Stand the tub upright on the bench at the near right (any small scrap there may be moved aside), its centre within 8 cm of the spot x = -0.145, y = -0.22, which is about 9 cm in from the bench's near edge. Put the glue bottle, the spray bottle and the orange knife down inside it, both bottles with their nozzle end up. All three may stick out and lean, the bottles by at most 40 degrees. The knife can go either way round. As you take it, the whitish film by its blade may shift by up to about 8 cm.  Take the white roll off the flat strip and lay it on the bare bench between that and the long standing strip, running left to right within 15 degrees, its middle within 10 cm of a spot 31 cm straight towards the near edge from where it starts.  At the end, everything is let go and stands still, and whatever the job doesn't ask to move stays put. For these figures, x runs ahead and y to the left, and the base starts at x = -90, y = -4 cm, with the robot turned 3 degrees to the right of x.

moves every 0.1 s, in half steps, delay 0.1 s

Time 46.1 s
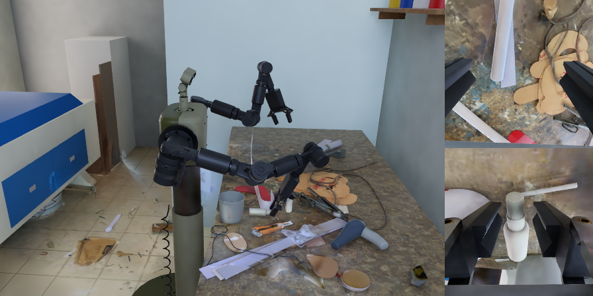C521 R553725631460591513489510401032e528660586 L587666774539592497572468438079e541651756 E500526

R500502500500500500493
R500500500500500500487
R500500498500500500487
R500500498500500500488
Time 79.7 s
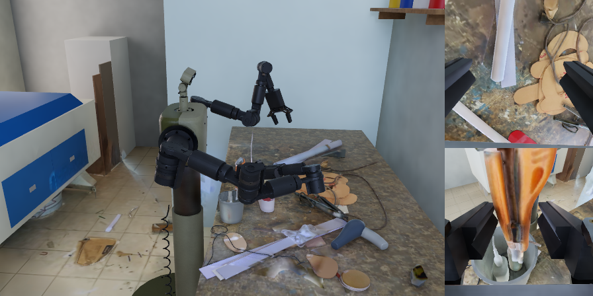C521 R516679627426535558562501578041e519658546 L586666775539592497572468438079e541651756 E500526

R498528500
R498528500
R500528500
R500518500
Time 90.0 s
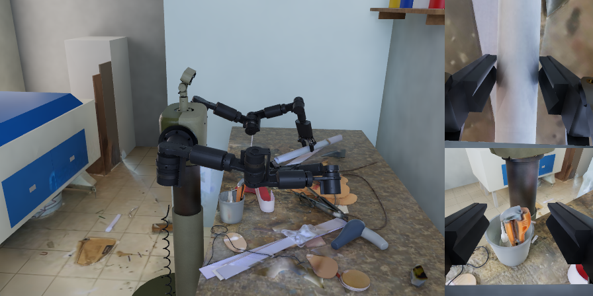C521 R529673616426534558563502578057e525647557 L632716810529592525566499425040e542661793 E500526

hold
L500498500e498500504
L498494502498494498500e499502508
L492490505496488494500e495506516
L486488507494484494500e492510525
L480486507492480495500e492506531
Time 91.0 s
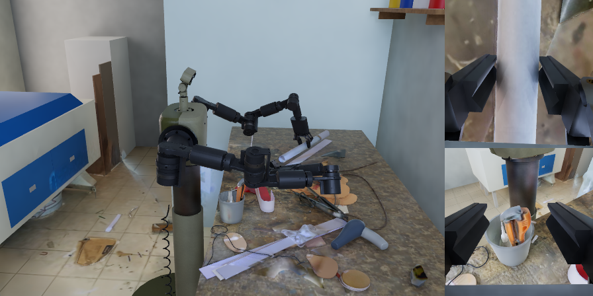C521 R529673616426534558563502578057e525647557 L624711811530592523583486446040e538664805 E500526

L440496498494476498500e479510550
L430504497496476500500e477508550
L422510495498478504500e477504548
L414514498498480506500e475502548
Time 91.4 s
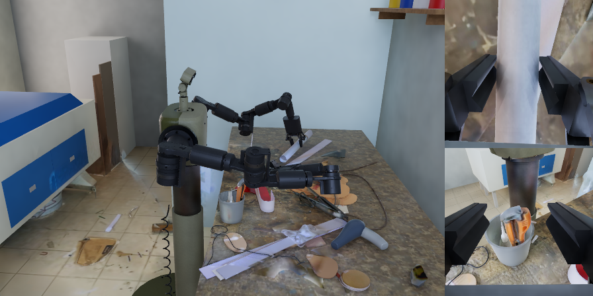C521 R529673616426534558563502578057e525647557 L609711809526593525592484463040e534665815 E500526

L408516500501480508500e475502546
L404518504505482510500e475500542
L402520509507484510500e475500540
L408518510507486510500e476500536
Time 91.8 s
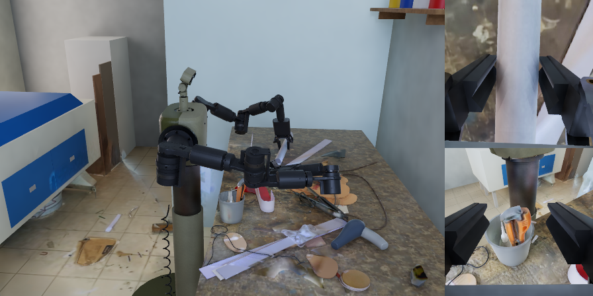C521 R529673616426534558563502578057e525647557 L589715810516594530597490477040e529665824 E500526

L415514512507488510500e478498532
L423512515507490508500e480496527
L437508512507494508500e483498521
L453506511506496506500e489498515
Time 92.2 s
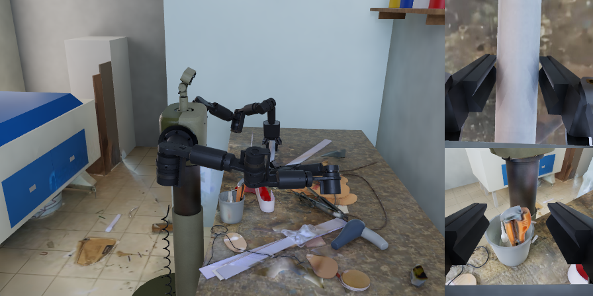C521 R529673616426534558563502578057e525647557 L572717812508593535599497485040e525665829 E500526

L474504506e495498508
L490500503e498498504
hold
hold
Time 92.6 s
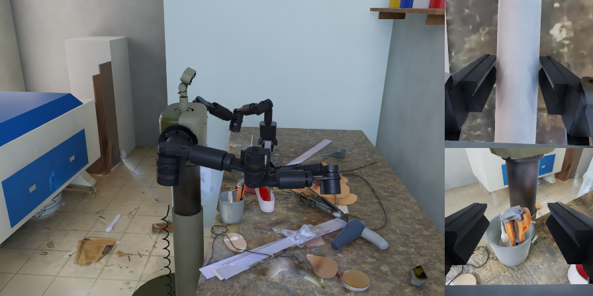C521 R529673616426534558563502578057e525647557 L569718813507593537599498485040e523665831 E500526

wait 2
L500512500
L500524500
L500528500
L500528500
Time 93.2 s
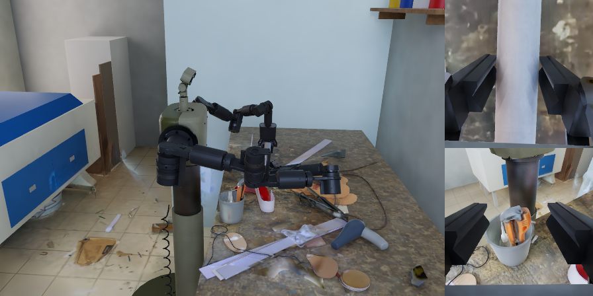C521 R529673616426534558563502578057e525647557 L569722813507593537599499485040e522666831 E500526

L500516500
L498510500
L500512500
L500508500500498500528
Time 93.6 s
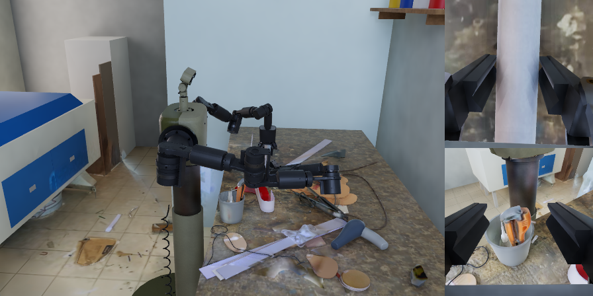C521 R529673616426534558563502578057e525647557 L569725813507593537599498485040e522668831 E500526

L500502500500498500528
L500500500500500500521
hold
hold
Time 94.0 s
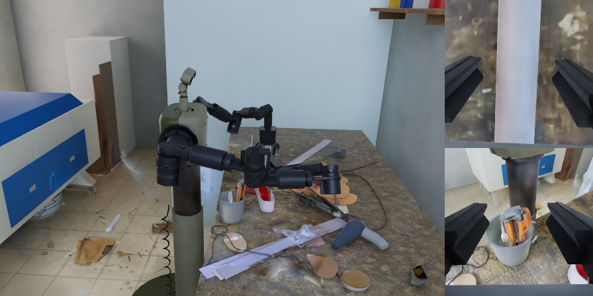C521 R529673616426534558563502578057e525647557 L569725813507593537599499486068e522668831 E500526

hold
hold
L500488500
L500476500
L502472500
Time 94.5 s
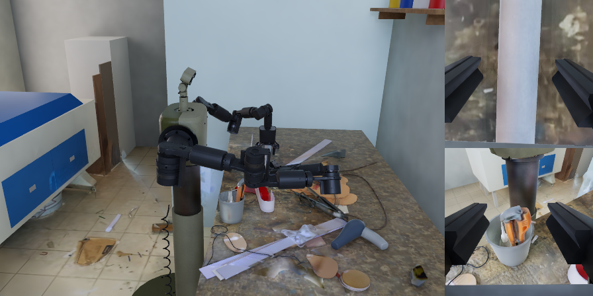C521 R529673616426534558563502578057e525647557 L568723814506593537599499486068e522667831 E500526

L500472500
L500472500e506476502
L500472500e506474502
L502470500
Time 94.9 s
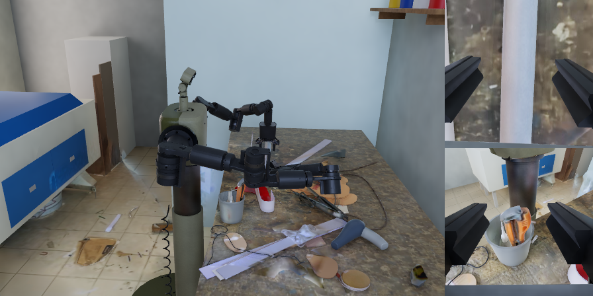C521 R529673616426534558563502578057e525647557 L569717813507593537599499486068e523663831 E500526

L502474500
L500476500
L500474500
L500472500
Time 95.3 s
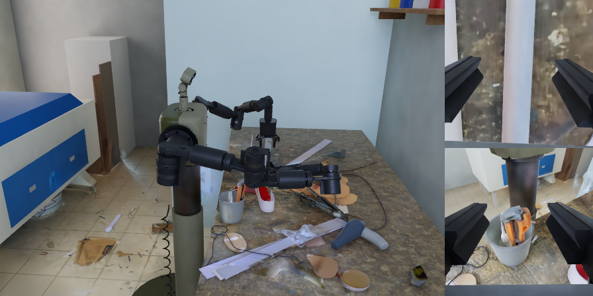C521 R529673616426534558563502578057e525647557 L569712814506593537599499486068e524660831 E500526

L500472500
L500484500e502478502
L500496500e500486504
hold
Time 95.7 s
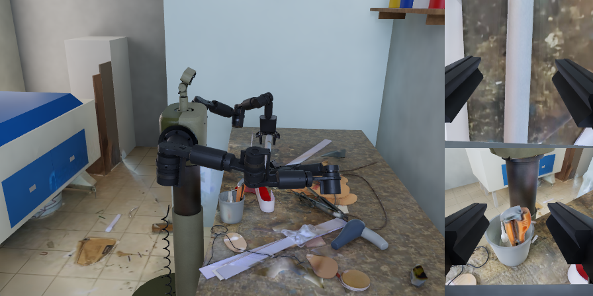C521 R529673616426534558563502578057e525647557 L569708813506593537599499486068e525657831 E500526

hold
hold
hold
hold
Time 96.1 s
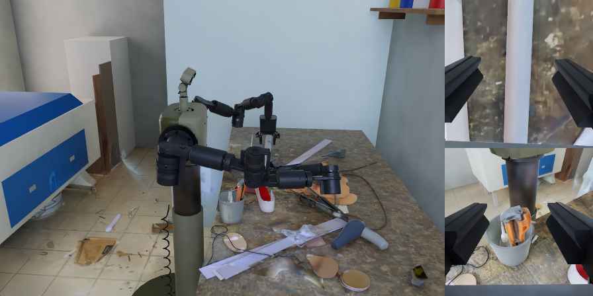C521 R529673616426534558563502578057e525647557 L569708813506593537599499486068e525657831 E500526

hold
hold
hold
hold
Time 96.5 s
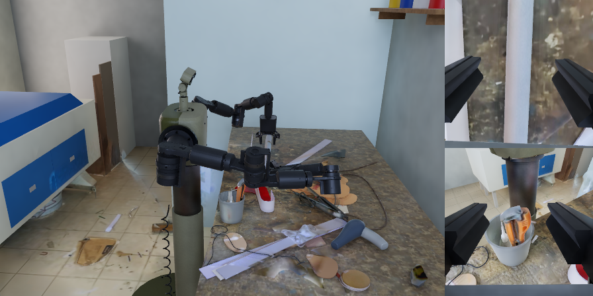C521 R529673616426534558563502578057e525647557 L569708813506593537599499486068e525657831 E500526

hold
hold
hold
hold
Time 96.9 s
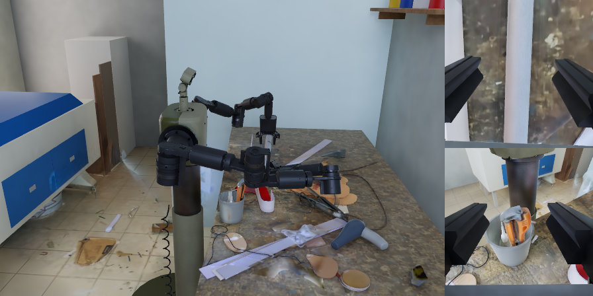C521 R529673616426534558563502578057e525647557 L569708813506593537599499486068e525657831 E500526

done
